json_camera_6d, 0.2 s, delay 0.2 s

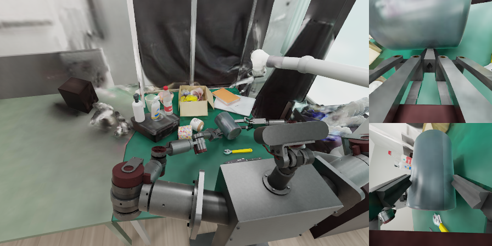R 374 11 1278, -89 3 46, 42 48 77, 81. L 266 80 1277, 56 2 83, 52 77 -37, 0. Camera 1004, -1 -72 -69
{"right": {"position": [0.374, 0.011, 1.278], "rotation": [0.198, -0.878, 0.436, 0.416, 0.478, 0.773], "gripper": 0.081}, "left": {"position": [0.266, 0.080, 1.277], "rotation": [0.642, -0.639, -0.424, 0.520, 0.769, -0.372], "gripper": 0.000}}

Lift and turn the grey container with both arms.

{"right": {"position": [0.372, 0.005, 1.262], "rotation": [0.186, -0.894, 0.408, 0.390, 0.448, 0.805], "gripper": 0.078}, "left": {"position": [0.267, 0.068, 1.264], "rotation": [0.660, -0.601, -0.451, 0.492, 0.799, -0.346], "gripper": 0.000}}
